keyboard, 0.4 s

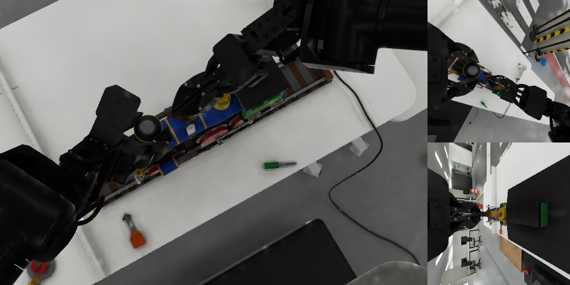R -57 883 248, -71 58 -41, 50 0 -87, 3. L -110 899 221, 29 81 50, 86 0 -51, 49. Camera 1101, 0 98 21, 100 0 0

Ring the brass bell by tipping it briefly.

R> d6 f1 w4 x1 L> x43
